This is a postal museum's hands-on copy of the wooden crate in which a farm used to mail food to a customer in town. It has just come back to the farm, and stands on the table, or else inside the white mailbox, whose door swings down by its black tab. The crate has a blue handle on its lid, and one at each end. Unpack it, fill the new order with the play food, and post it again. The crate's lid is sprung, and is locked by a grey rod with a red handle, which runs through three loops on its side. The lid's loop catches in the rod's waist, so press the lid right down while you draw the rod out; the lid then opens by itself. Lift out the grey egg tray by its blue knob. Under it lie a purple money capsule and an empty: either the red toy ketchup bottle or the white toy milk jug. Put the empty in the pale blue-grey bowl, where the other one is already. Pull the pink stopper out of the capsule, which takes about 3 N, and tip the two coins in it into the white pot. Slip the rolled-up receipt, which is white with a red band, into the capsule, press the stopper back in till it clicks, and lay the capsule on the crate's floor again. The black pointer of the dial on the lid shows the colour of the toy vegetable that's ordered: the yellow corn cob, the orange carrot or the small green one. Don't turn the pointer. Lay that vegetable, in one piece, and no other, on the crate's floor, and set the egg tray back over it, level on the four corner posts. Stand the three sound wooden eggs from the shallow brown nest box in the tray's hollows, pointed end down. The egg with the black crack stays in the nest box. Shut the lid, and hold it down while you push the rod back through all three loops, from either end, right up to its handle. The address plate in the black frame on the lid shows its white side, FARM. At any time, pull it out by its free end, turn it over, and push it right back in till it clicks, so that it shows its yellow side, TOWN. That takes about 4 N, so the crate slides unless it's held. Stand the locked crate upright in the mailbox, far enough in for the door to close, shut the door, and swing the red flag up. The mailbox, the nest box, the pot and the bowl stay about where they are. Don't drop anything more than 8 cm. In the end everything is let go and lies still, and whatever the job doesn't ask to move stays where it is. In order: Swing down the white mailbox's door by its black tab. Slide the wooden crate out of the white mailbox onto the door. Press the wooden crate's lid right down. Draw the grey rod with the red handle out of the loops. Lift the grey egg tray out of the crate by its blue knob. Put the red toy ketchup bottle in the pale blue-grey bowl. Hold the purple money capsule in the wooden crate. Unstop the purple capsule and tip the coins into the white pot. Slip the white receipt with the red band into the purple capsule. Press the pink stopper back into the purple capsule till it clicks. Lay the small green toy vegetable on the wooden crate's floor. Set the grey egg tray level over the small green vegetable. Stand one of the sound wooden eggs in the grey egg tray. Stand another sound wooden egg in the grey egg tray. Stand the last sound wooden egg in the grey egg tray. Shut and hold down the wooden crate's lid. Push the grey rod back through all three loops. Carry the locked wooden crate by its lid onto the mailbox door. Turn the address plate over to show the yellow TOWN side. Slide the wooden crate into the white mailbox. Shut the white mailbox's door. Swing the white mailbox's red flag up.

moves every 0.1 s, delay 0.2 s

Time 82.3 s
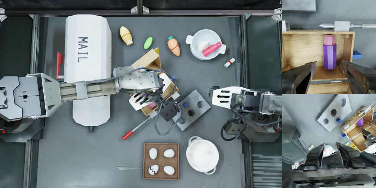C583 R564682273474595519404474500038 L508698272498599489577508563045

R490499467490481510500 L498495500
R490499468490482510500 L498495500
R490498468490482510500 L498495500
R491498469490483510500 L498495500
R490498469490483510500 L498495500
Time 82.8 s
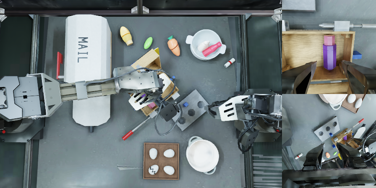C583 R561682260458591497413459474039 L508698272498599489577509563045

R491498470489483510500 L499494500
R493499480492490506500 L499494501
R493498483492493505505 L499494500
R493499482493491505505 L499494500
R494499482493491505500 L499494500
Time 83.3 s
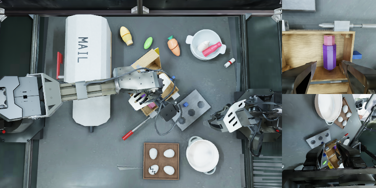C583 R559681248450583476428444458040 L508698272498599489577509563045

R495501488494495503500 L499494500
R496501490495496502500 L499494500
R496501491495496501500 L499494501
R496501490495495501500 L499494501
R496501491495495501500 L499495500
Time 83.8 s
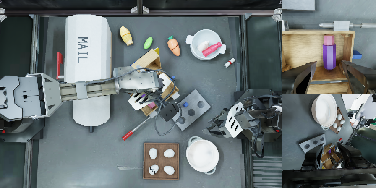C583 R558680243447577465438437453044 L508698273498599489577509563045

R497501492496497501500 L500495500
R497502493496498501500 L500494499
R497502492496497501500 L500494499
R497501495497498500500 L501494499
R497501497 L501494499
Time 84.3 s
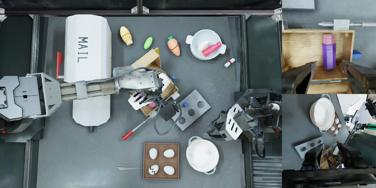C583 R557680239447574458445433450044 L507699273498599489577509563045

R498501498 L501494499
R498501498 L501494499
R497501499 L501494499
R497501499 L500495499
R498501499 L500497499
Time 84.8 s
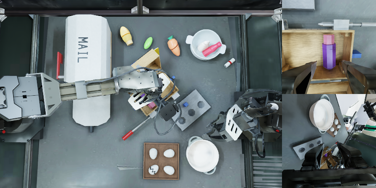C583 R557680239448574457446432450044 L507698273498599489577509563045

R498500499
R498500499
R497500499
R497500499
R497500499
R497500499
R497500499
R497500499
R498500499
R498500499
R497500499
R497500500
R498500499
R498500499
R498500499
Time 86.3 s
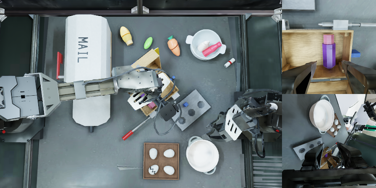C583 R557680238448574457445432451044 L507697273499599489577508563045

R498500499
R498500499
R498500499
R498499500
R498499500
R498499500
R498498500
R498498500 L499506501
R498498500 L498513501
R498498500 L497517501
R498498500 L497519502
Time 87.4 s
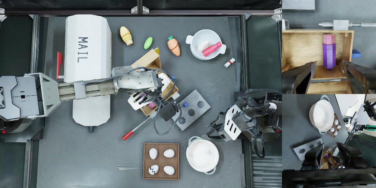C583 R557681238448574456445432451044 L507699273499599489577508563045

R498498500 L497520502
R498499500 L497520503
L496518502
L496518502
L497517501
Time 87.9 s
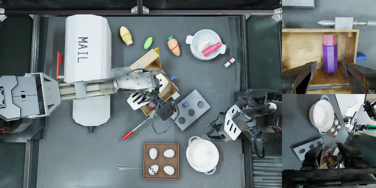C583 R557681238448574456444432451044 L507703273501599489577506563045

L497518502
L497517501
R499498500 L497516501
R499498500 L496516501
L496513501
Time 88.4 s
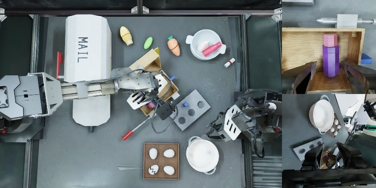C583 R556681238448574456444432452044 L507707274501599489577506563045

L497511501
L497509501
L497509501
L497509500
L497509501
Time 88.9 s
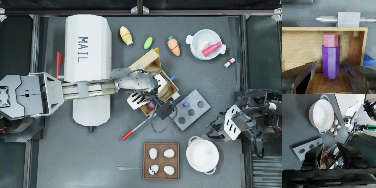C583 R556680238448574456445432451044 L506708274501599489577507563045

L497508501
L497508501
L498506500
L498506500
L498506500
L499504500
L499502501
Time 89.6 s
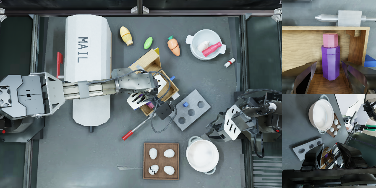C583 R556680238448574456445432451044 L506710274500599489577508563045

hold
hold
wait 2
L500501499500500500460
L500501499500500500460
L499501500500500500469
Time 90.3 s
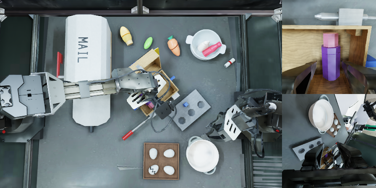C583 R556680238448574456445432451044 L506710274499599489577508563038

L500501499500500500470
L500500499500500500470
hold
L500489498
L501478498
L502465498
L507452498
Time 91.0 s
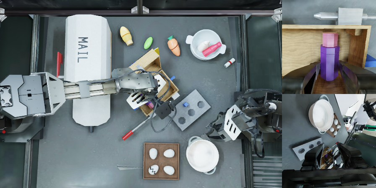C583 R556680238448574456445432451044 L505710274497599488577510563030

L508446498501499496490
L508446497501500496490
L508446496501500496490
L508446495501499496490
L510449490504498491490
